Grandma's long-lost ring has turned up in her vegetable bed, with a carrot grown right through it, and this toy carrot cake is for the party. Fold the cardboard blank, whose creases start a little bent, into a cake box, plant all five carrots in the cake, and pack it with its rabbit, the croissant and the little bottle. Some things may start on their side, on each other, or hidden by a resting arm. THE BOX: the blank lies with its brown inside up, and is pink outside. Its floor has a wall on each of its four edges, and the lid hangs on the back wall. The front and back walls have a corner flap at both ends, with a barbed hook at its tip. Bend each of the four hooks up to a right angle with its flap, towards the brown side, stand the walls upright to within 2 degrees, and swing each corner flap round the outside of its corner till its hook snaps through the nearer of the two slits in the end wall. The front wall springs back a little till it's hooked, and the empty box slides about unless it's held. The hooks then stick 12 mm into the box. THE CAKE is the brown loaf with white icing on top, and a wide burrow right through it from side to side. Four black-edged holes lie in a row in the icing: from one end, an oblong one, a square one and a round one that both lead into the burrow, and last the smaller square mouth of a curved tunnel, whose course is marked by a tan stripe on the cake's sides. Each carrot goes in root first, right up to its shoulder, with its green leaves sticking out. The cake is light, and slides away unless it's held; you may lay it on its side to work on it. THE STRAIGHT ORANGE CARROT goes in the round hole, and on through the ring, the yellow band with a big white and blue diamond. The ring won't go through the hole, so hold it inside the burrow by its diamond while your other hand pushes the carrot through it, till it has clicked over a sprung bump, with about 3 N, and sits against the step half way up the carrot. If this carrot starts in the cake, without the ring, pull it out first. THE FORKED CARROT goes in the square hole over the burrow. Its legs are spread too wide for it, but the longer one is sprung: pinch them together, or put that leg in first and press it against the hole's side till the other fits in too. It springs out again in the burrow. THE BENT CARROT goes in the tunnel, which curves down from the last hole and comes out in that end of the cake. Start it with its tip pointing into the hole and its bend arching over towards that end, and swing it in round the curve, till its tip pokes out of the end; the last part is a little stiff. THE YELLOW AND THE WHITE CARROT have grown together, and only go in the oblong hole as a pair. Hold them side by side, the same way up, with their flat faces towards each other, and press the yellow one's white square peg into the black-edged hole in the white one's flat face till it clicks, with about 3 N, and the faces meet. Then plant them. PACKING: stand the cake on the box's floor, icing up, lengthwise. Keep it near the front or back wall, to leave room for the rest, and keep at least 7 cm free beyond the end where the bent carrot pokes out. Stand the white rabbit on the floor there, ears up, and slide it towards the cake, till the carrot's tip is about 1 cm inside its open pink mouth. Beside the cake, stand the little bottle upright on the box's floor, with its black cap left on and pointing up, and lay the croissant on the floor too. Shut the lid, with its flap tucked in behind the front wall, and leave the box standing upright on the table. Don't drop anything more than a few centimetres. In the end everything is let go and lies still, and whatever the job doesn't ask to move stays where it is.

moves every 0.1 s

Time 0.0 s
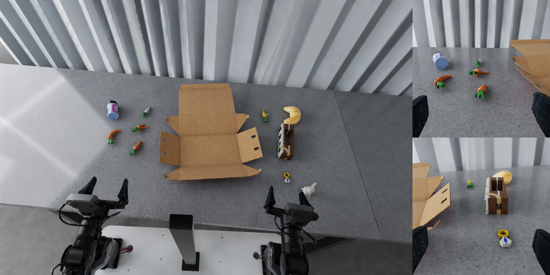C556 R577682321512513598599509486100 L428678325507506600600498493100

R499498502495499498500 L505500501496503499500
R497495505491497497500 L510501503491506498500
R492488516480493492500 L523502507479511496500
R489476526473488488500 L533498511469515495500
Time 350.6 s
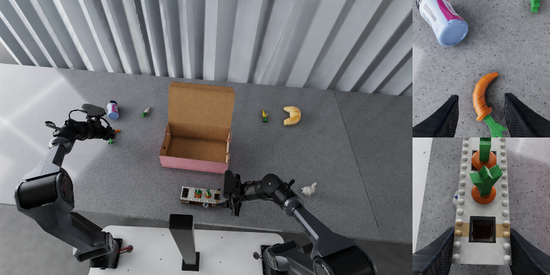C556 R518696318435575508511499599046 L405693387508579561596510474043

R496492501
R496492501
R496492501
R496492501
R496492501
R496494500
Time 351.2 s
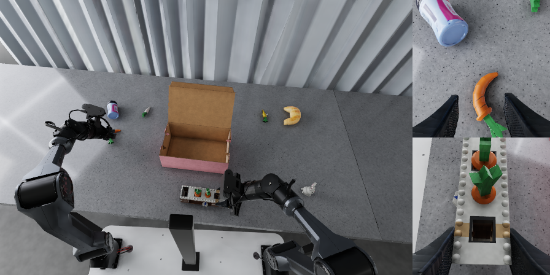C556 R518695319434575509512498599046 L405693387508579561596510474043

R497496500
R498498499
hold
hold
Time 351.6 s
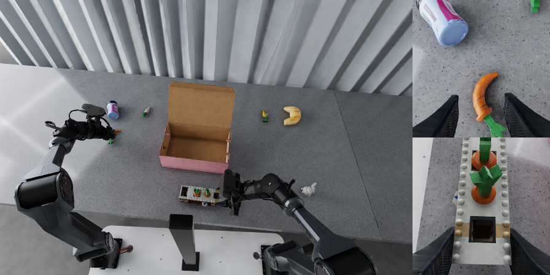C556 R518694318434574509511498599046 L405693387508579561596510474043

hold
hold
R499502500499499500504 L499504501500499500500
R500505500 L499507501500498500500
R500510500498499499500 L498517502501495500500
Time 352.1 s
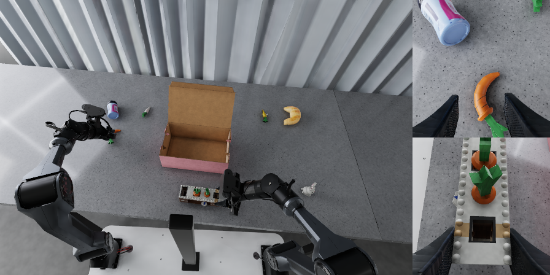C556 R517694318433574509511498599046 L404694387507578562597510476043

R500514500498499498500 L497525503501493500500
R501514500498499498500 L496531504501491500500
R502512500 L496535504501491500500
R502509499499500498519 L497530504501493500500
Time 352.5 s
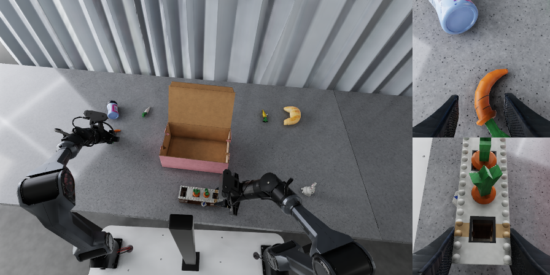C556 R517696319433574508511499599049 L404702388501577564599510486043

R502508499499500498519 L497523503500495501500
R502508498498500498511 L498514502
R503508498 L499509501
R503508498 L501507500499500500494
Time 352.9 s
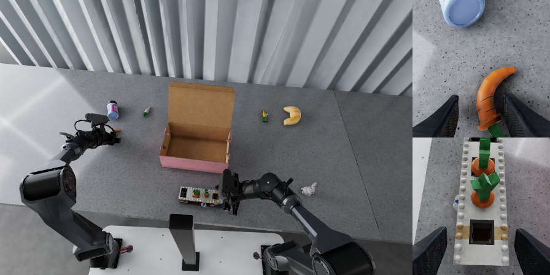C556 R517696319433574508511499599064 L403705388498576565599511490042

R503508498 L501507500499501500494
R503508498 L501507500498501500488
R503508498 L501506499498502501488
R503508498 L501506499498501500488
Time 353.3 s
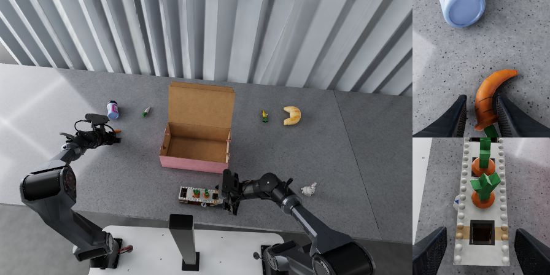C556 R516696319433574508511499599064 L403705388498576565599510491027

R503508498 L501506499498502501488
R503507498 L501506499498502501488
R503506498 L501506500498502501488
R503505498 L501506499498502501489
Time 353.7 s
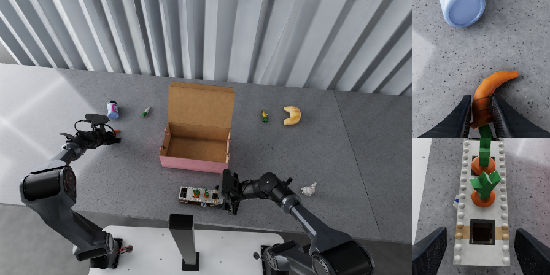C556 R517696319433574508511499599064 L403705388499576565599510491020

R503505499 L501506499498501501494
R503506498 L501506499498502501494
R502505498 L501506499498501500494
R502505499 L501506499498502501504
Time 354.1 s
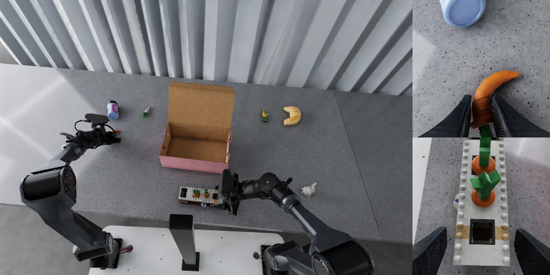C556 R517696319433574508511499599064 L403705388498576565599510491020

R502505498 L501506499
R503505498 L501506499
R503505498 L501506499
R502505498 L501506499
R502505498 L501496499
R503505498 L501485499
R503505498 L501475499
R503505498 L502465500
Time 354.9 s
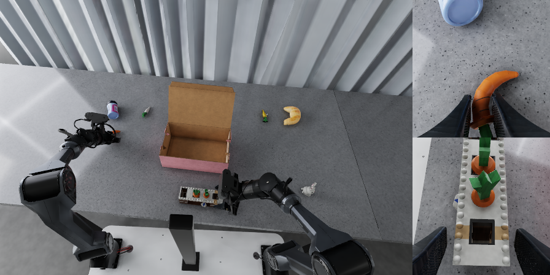C556 R517696319434574508511499599064 L403703387499578563599510489020

R502505498 L501468502
R502505498 L500478502
R502504498 L500487502
R502504498 L499491502
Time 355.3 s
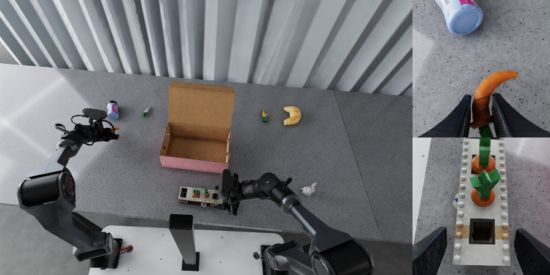C556 R517696319434574508511499599064 L403698387499578562599510489020

R502504498 L499490503
R502504498 L499490503
R502504498 L499490504503500500500
R502504498 L499490504503500500500
R502503499 L499490503
R501502500 L498490503
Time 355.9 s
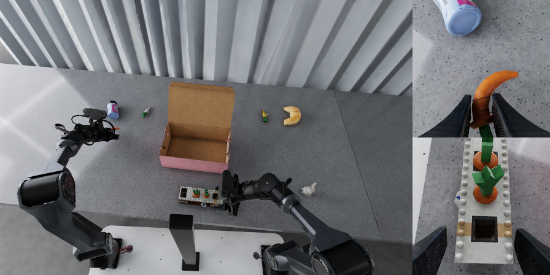C556 R517697318434575507511500599064 L404698387500578562599510488020

L498490503
L498491503
L498491503
L498491503
L498491503
L498491503
L498491503
L498492503
L498492503
L498493502
L498493502
L498493502
L498493502
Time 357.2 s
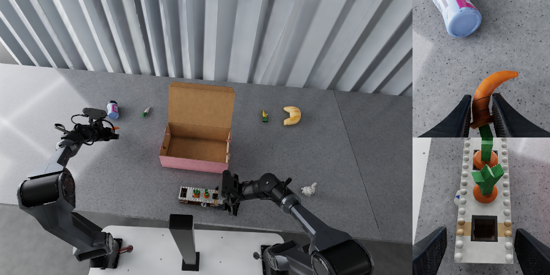C556 R517697318434575507511500599064 L404697387500578563599510488020

L498493502
L498494502
L498495502
L498495502
R502493500 L506492503502501501500
R504487500 L514488503503503501500
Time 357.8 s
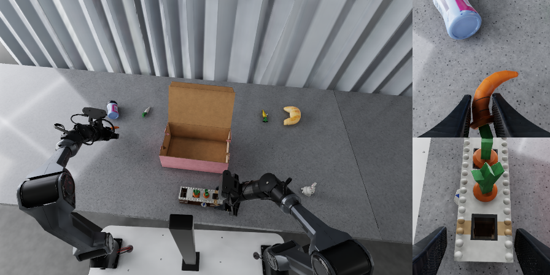C556 R518697318435576507511500599064 L404696388500577564599510488020

R509471500501501500500 L536480503505508501500
R512455501501502501500 L553475502506513502500
R524453508501511500500 L566472497507516502500
R535459515500520499500 L570474492506517502500
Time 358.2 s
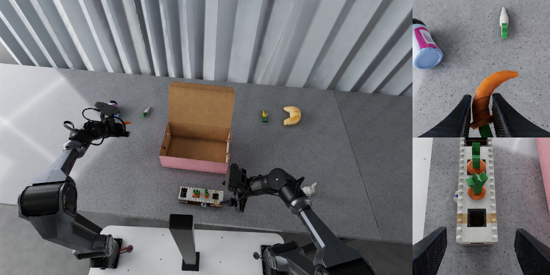C556 R525685321437576514521500598064 L424685387510571570595514472020

R549470522500533497500 L571475487506518502500
R559477527500541497500 L571475484506518501500
R565481526501546498500 L569476478506518501500
R568481523503548499500 L568477475506518501500
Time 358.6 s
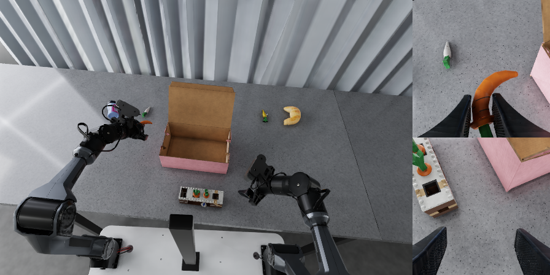C556 R543680326450579536559501581064 L445676382523566572588517456020

R545484516504533499500 L544488482504512500500
R523489510503517499500 L520497492502505500500
R509492509504506499500 L504505499
R505492509504503500500 L500506501
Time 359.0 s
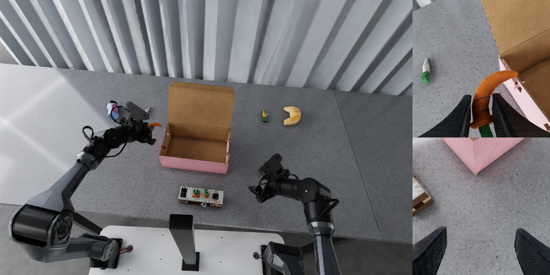C556 R551679327459580544574501567064 L453673378529564571584519449020

R503492509505502500500 L500505502
R502492508505502499500 L500504502
R502492508505501500500 L500504502
R502492508505501500500 L500504502
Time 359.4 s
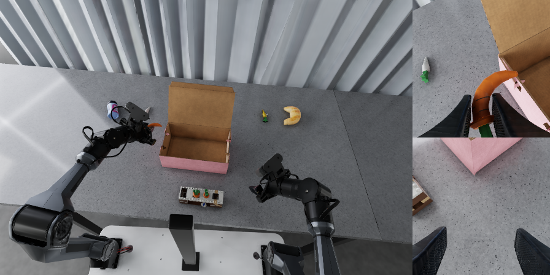C556 R552679327459580544574501567064 L453674377529564571584519449020

R502492508505501499500 L500504503
R501492508504501500500 L500504503
R501492508504502500500 L499504503
R501492508504502500500 L500504503
R501492508504501500500 L500504503
R501492508505501500500 L499504503
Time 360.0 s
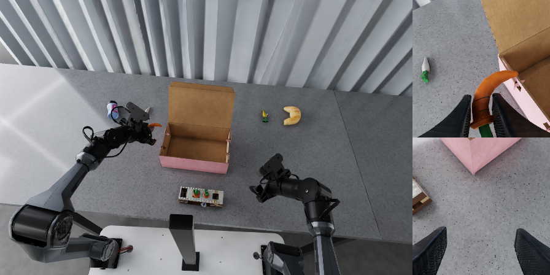C556 R552679327459580544574501567064 L453674377529564571584519449020

R501492508505501499500 L500504503
R501492508504501500500 L500504503
R501492508504501500500 L500504503
R501492508505501499500 L500504503
R501492508505501500500 L500504503
R501492508504501500500 L499503502
R501492508504501500500 L499503502
R501492508505501500500 L500503501
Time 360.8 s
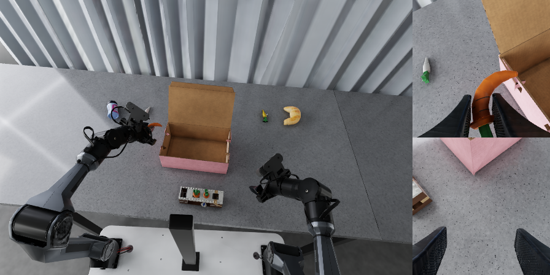C556 R552679327459580544574501567064 L453674378529564572584519450020

R501492508504501500500 L500503501
R501492508504501500500 L500503501
R501492508505502500500 L499503501
R501492508504502500500 L499503501
R524487509505517499500 L521494489502506500500
R548482510507533499500 L543485477504513500500
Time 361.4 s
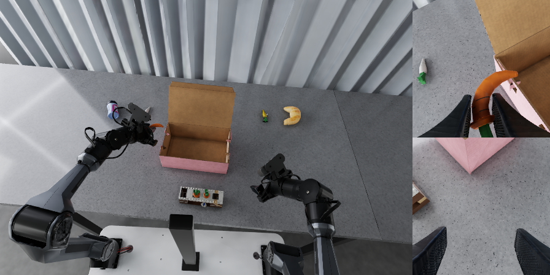C556 R555678327463580548580501560064 L456673376531563571583519447020

R565477506508545499500 L556477466507518500500
R571475502509549499500 L559473460508519499500
R571474495511550499500 L556474454507519499500
R570472491512550498500 L553476451507519498500
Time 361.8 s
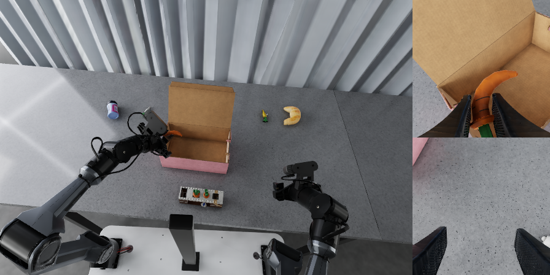C556 R575673324493577563599500511064 L475664362548556568569523432020

R567470485514548497500 L549477447506519498500
R565468480515547496500 L546479444506520498500
R553470483513538495500 L541480441506520497500
R542473487512529494500 L538482439506520497500
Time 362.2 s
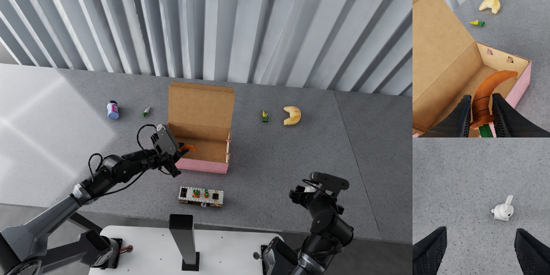C556 R591668315524572565594501465064 L490655342565548559553527419020

R530477495510518494500 L534483437505520497500
R522480501508510493500 L531483437505520497500
R516482505506505493500 L530488446500517498500
R514482507506503493500 L532493455496515500500
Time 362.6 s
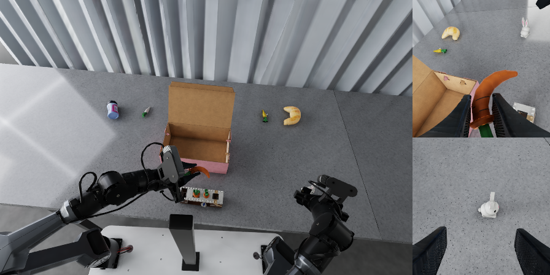C556 R594667312530571564589503455064 L500649320579543544534528410020

R514482507506502492500 L538502473489508504500
R514482507506502492500 L544505488485502507500
R514482507506502492500 L551519510480492511500
R514482507506502492500 L554530525478485514500
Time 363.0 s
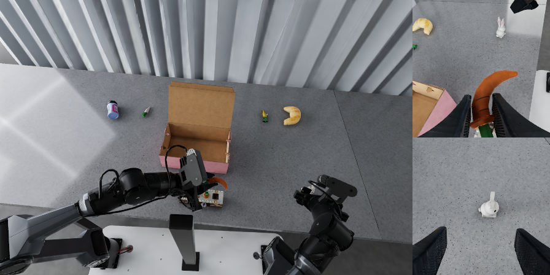C556 R594667312530571564589503455064 L514651315576556534532514406020

R514482508506502492500 L553539536479478514500
R514482507506502492500 L549543540482475514500
R513482507506502492500 L544545542487472512500
R514482507506502492500 L540545542491470510500
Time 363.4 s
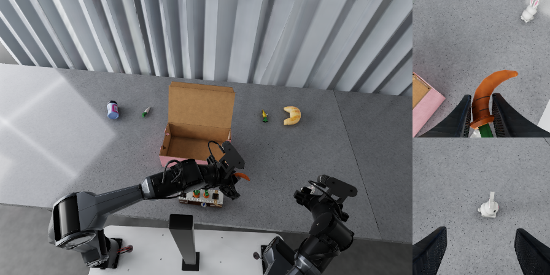C556 R594667312530571564589502455064 L532666326555575538556502417020

R513482508506502493500 L534544542496468507500
R513482508506502492500 L530542542499466506500
R513482508506502493500 L523536539503468503500
R514482507506502492500 L517529536506471501500
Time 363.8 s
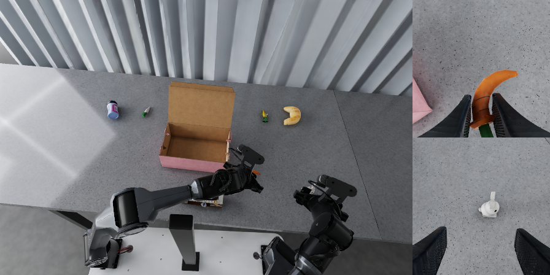C556 R594667312530571563589502455064 L546687337532580551583502444020

R514482507506502492500 L508520528508477500500
R514482507506502492500 L502511523508483500500
R514482508506502493500 L496504517508490501500
R513482508506502493500 L493500514507494501500
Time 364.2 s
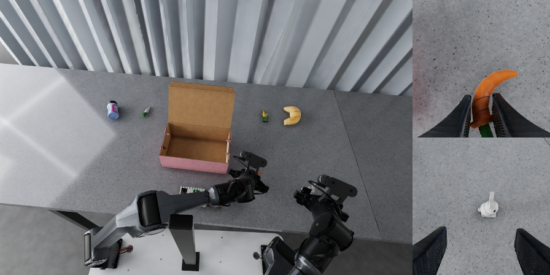C556 R594667312530571563589502455064 L549697339526579556589503455020

R513482508506502493500 L491491511507497501500
R513482508506501493500 L491486510507498502500
R514482507506502492500 L490484510507499503500
R513483507506501492500 L490483510507499503500
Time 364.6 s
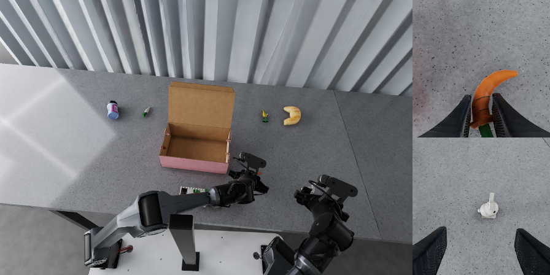C556 R594667312530571564589502455064 L550698340526578556590502456020

R513483507506501493500 L490483510507499503500
R513483507505502493500 L490483510507499503500
R512484507505502493500 L490483510506499503500
R512484507505502493500 L490483510506499503500
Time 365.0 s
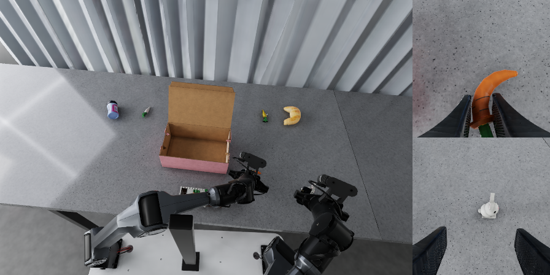C556 R594667313530571564589502455064 L550698340526578557590503456020

R513484507505502493500 L491484508506499502500
R513483507506502493500 L491484507505499502500
R514483507506502493500 L491485507505499502500
R514483507506502493500 L491485507505499502500
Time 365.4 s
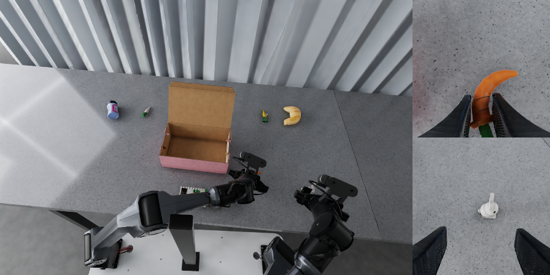C556 R594667313530570564589503455064 L550698340525578558590503456020

R513484507505502493500 L491485507505499502500
R512484507505501493500 L491485506505499502500
R513484507505502493500 L491485506505498502500
R513484507505502493500 L491485506504498502500
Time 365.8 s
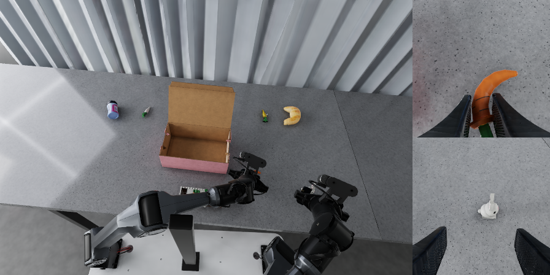C556 R594667313530570564589503455064 L549698341525578558590503456020

R513484507505502493500 L491485507504499502500
R513484507505502493500 L491485507505499502500
R513484507505502493500 L492485506505499502500
R514483507506502493500 L492485506504499502500
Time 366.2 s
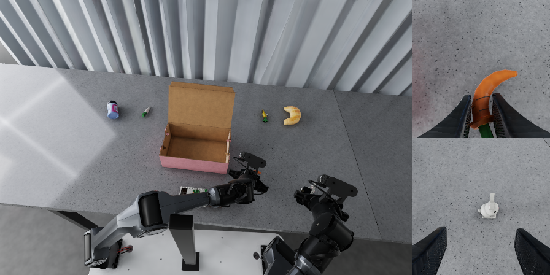C556 R594667313530571564589503455064 L549698341525578558590503456020

R514483507506502492500 L491485506504499502500
R513484507505502492500 L492485506505499502500
R512484507505501493500 L492485506504499502500
R513484507506502493500 L492485506504499502500
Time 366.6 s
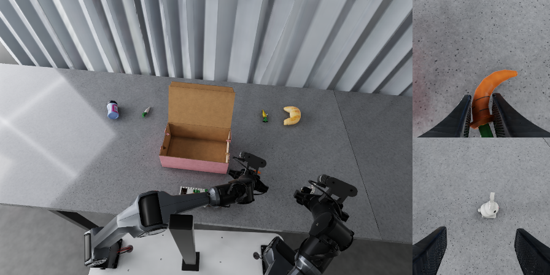C556 R594667313530571564589502455064 L549698341525578558590503456020

R514483507506502493500 L492485506505499502500
R513484507505502493500 L492485506504499502500
R513484507505502493500 L492485506504499502500
R513484507505502493500 L492485506505499502500
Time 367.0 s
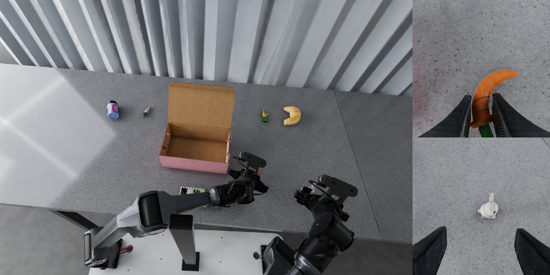C556 R594667313530571564589502455064 L549698341525578558590503456020

R513484507505502493500 L492485506504499502500
R513484507505502493500 L492485506504499502500
R513483507505502493500 L491485507505499502500
R513483507506502492500 L492485506504499502500
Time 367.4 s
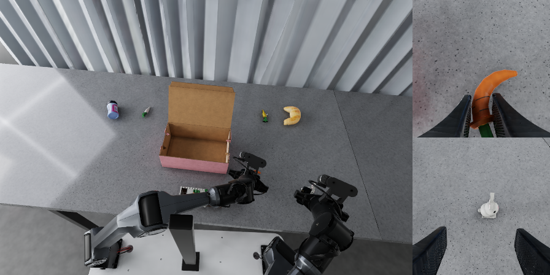C556 R594667313530571564589503455064 L549698341525578558590504456020

R514483507506502492500 L492485506504499502500
R514483507505502492500 L492485506504499502500
R514484507505501492500 L492485506504499502500
R514483507506502493500 L492485506504499502500
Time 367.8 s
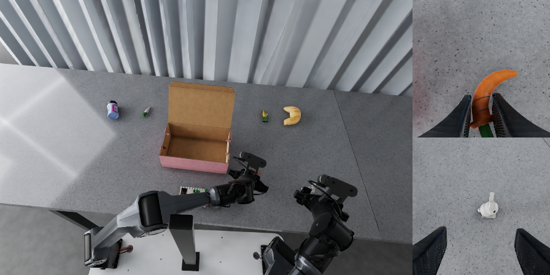C556 R594667312531571564589502455064 L549698341525578558590504456020

R513483507506502493500 L492485506504499502500
R513484507506502493500 L492485506504499502500
R513484507505502493500 L493485506504499501500
R513484507505502493500 L495487505504499500500
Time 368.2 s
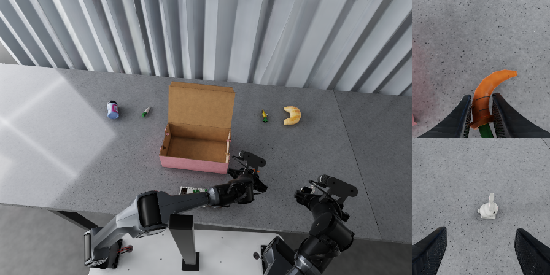C556 R594667312531571564589502455064 L548696341524577560590506457020

R512484507505502493500 L498491503
R513484507505502493500 L498495502
R514484507506502493500 L498497501
R514483507506502493500 L498497501
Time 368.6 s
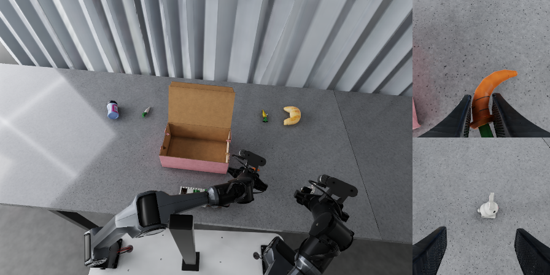C556 R594667312531571564589503454064 L548695342524576561590506457020

R513483507506501493500 L498497501
R512484507505501493500 L498497501
R512485507505501493500 L498497501
R512485507505502493500 L498497501
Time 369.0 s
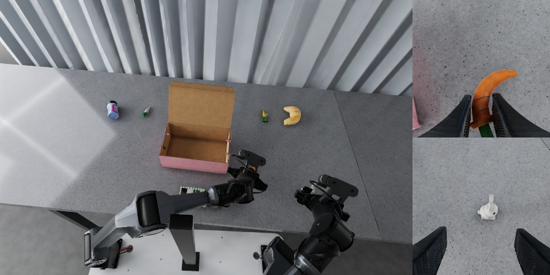C556 R594667313531570564589502455064 L548694342524576561590506457020

R512485507505502493500 L499498501
R512485507505502493500
R513484507505502493500
R514484507505502493500
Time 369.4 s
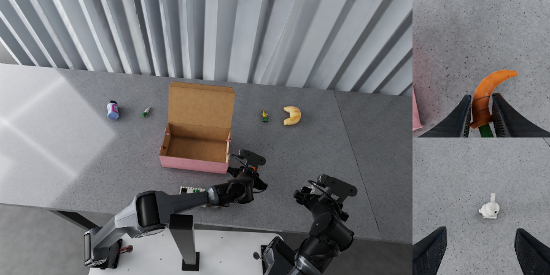C556 R594667313530571564589503455064 L548694342524575561590506457020

R514483507505502493500
R514483507505502492500
R513484507506502493500
R514484507506502493500
R513484507506502493500
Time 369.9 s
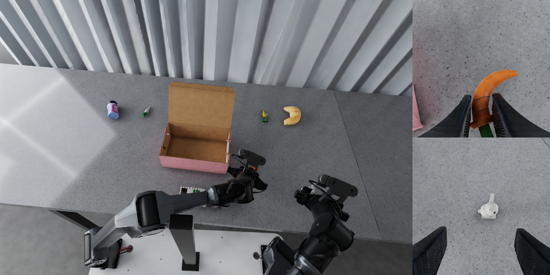C556 R594667313531570564589503455064 L548694342524575561590506457020

R513484507505502493500
R513485507505502493500
R513484507505502493500
R513484507505502493500
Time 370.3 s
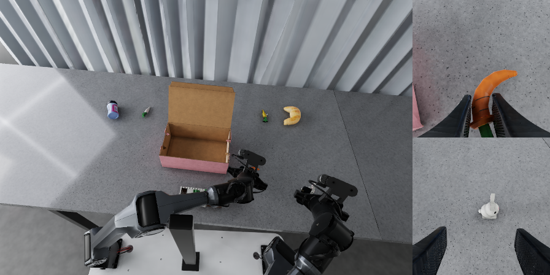C556 R594667313530570564589503455064 L548694342524575561590506457020

R513484507505502493500
R513484507505502493500
R514484507505502492500
R514484507505502492500
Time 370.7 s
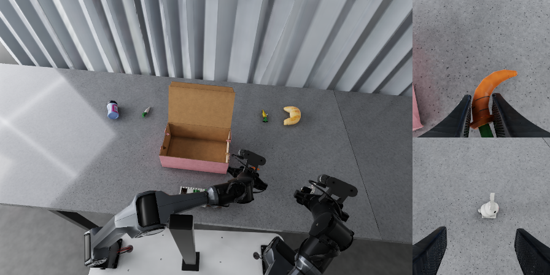C556 R594667313530571564589502455064 L548694342524575561590506457020

R514484507506502493500
R514483507506502493500
R513483507506502493500
R512484507505501493500
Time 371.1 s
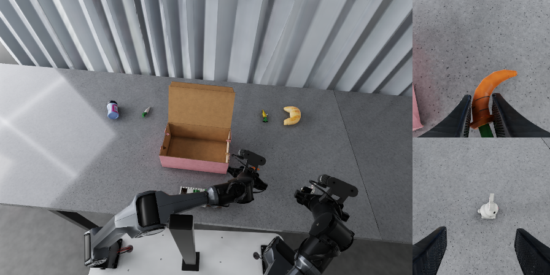C556 R594667313531570564589503455064 L548694342524575561590506457020

R512484507505501493500
R512484507505501493500
R512484507505502493500
R513484507505502493500
